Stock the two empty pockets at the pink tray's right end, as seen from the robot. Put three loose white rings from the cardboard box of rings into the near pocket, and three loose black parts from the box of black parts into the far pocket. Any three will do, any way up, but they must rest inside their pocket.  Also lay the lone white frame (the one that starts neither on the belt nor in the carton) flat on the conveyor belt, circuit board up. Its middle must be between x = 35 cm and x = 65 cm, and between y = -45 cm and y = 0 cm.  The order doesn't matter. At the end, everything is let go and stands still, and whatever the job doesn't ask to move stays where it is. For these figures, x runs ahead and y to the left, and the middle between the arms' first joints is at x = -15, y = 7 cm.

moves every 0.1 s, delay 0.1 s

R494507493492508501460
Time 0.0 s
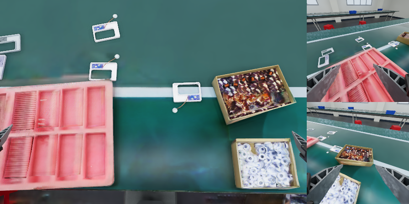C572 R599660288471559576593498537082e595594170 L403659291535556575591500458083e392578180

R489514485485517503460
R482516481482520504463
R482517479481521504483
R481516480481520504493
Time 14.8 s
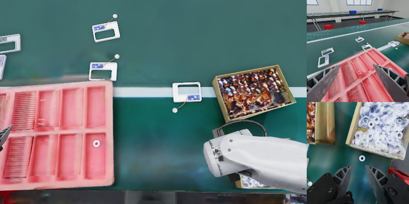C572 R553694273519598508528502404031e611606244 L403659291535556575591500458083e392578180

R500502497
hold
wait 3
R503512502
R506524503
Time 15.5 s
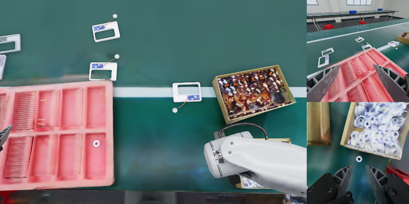C572 R554695270520598505526500403031e611608242 L403659291535556575591500458083e392578180

R506527500
R505523499
R502514499
R501507499
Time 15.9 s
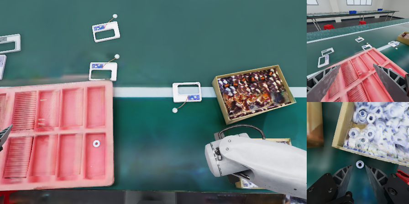C572 R556704271520598506526500403031e610611241 L403659291535556575591500458083e392578180

R500503500500500500474
R500501500500500500474
R499500500500500500486
R499500500500500501493
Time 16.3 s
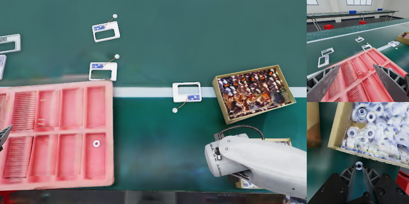C572 R557706271521598505526500403013e610612241 L403659291535556575591500458083e392578180

R499500500500500501493
R500500500500500500493
hold
hold
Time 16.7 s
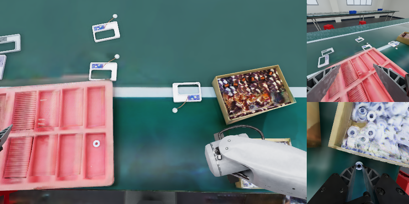C572 R557706271520598505526500403013e610612241 L403659291535556575591500458083e392578180

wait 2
R498484500500498500490
R497468499500495500490
R490454502501484500490
R485447502501476500490
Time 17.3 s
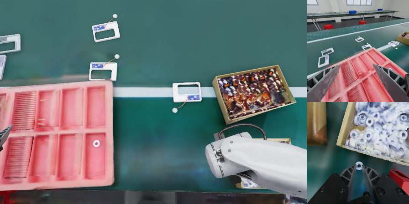C572 R555698270520598506532499405013e611609242 L403659291535556575591500458083e392578180

R462463502501473501490
R444482502502473501490
R429495499501472502490e448499584
R429497505502472500490e434494583
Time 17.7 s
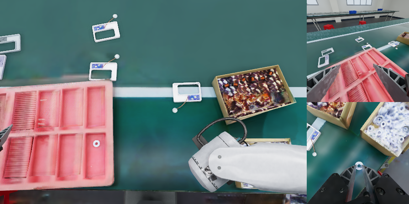C572 R539686269516598511563498423013e604608255 L403659291535556575591500458083e392578180

R428499508503471500490
R427500503502471501490
R427501498500472501490e425500540
R427501498500473500490e425495531
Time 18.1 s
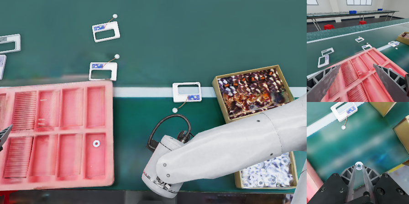C572 R515686272511598518586500448013e583608279 L403659291535556575591500458083e392578180

R427501501502473500490
R428501499501473501490
R427501498500473502490e435491507
R428501497500474501490e436485503
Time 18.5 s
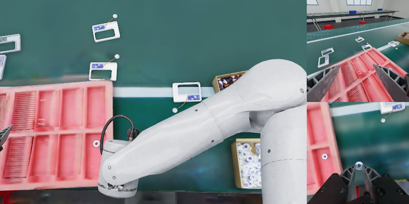C572 R484688272503598520599499489013e553608289 L403659291535556575591500458083e392578180

R432504501502474500490
R434509498501475501490
R459523497500486501490e463501491
R483534496500496500490e478508491
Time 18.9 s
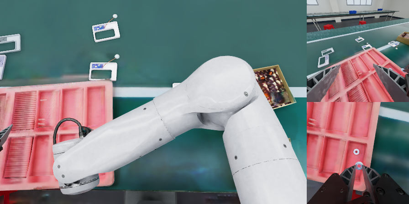C572 R460690274496598520598500522013e533605289 L403659291535556575591500458083e392578180

R498530500
R499522498
R499512498500500500514
R500505498500500500512
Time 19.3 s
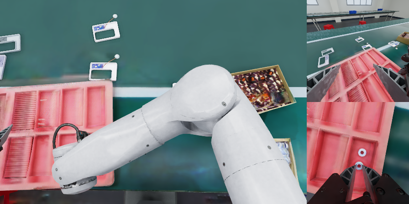C572 R456701274495598520597500525013e527608287 L403659291535556575591500458083e392578180

R499501498500500500509
hold
hold
hold
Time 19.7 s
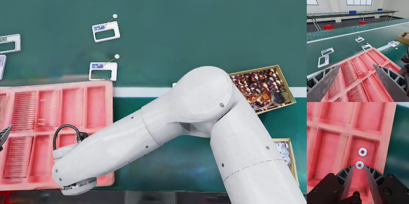C572 R456702273495598520597500525023e527608287 L403659291535556575591500458083e392578180

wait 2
R500484498499502501500
R501467497499505501500
R514456499498516502500
R528456500497524502500
R550474503497525502509e544483513
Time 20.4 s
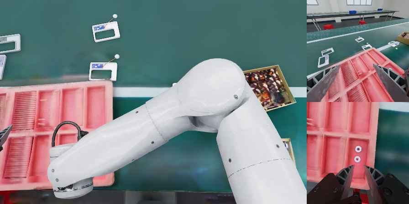C572 R458692271496598519599501514023e529605288 L403659291535556575591500458083e392578180

R564491506497523502509e558486511
R573500509497523501505
R573501509497524501500
R574501507497525501500
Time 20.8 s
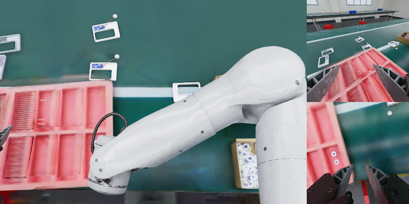C572 R481685271499599515598504479031e550601291 L403659291535556575591500458083e392578180

R574501507497525501500
R574502506497525502500
R575502506496526502500
R576502504496527501500
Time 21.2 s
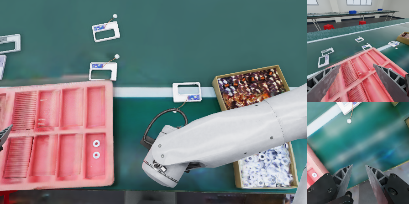C572 R513686273501599511583505444031e585599279 L403659291535556575591500458083e392578180

R575501505496527501500e573493425
R575501504496526501500e563490416
R576502504497527501500
R575501504497527501500
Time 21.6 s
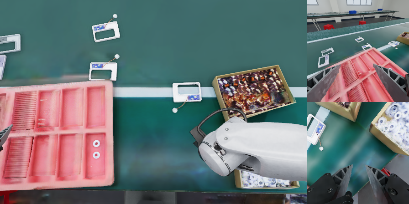C572 R538687273501600505563503422031e609596254 L403659291535556575591500458083e392578180

R575501505497527501500
R561500506499522500500
R548499506499517500500
R524498504500508500500
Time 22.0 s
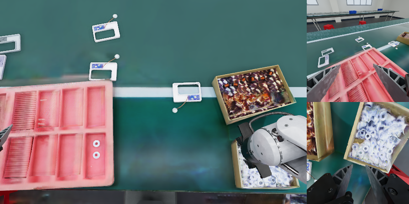C572 R566688273500600499531499405031e618589226 L403659291535556575591500458083e392578180

R510498505501503500500
R500498503
R500499503
R500499503
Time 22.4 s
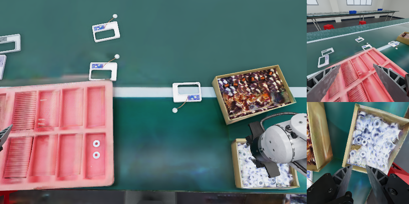C572 R571688273500600499526499404031e618588222 L403659291535556575591500458083e392578180

R500499502
R500499502
hold
hold
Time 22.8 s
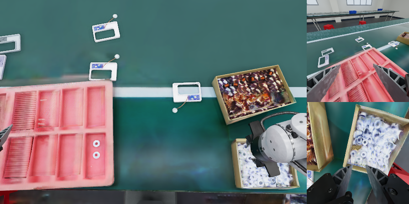C572 R571687274500600500526500404031e618588222 L403659291535556575591500458083e392578180

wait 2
R500514499
R500528499
R500532494
R499527494
R499517495
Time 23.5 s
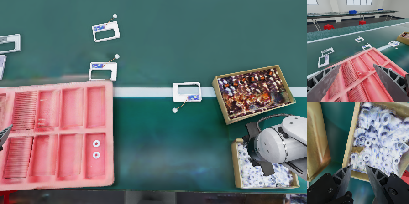C572 R571696275500600501526501403031e618589226 L403659291535556575591500458083e392578180

R500509496
R500504497499500499474
R500502497499500500474
R499501497499500500486
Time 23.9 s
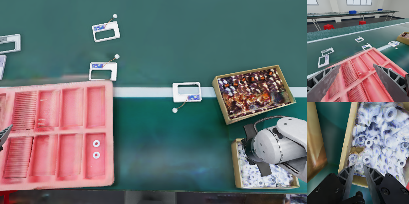C572 R571699274500600500526500403020e617590229 L403659291535556575591500458083e392578180

R500501497500500500486
R500501497500500500486
R500501497
R500501498
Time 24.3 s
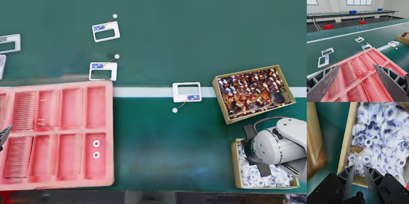C572 R571699274500600501526501403020e617590228 L403659291535556575591500458083e392578180

R500501498
R500501498
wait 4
R500485498499498500490
R500468498499495500490
R484461508502486500490
R469463510503478500490
R453478510502475501490
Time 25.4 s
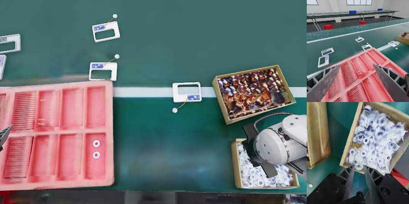C572 R567689273501600498539498408020e617589227 L403659291535556575591500458083e392578180

R447491510502476501490
R439498505501473501490
R434499502501470501490
R429500498501471501490
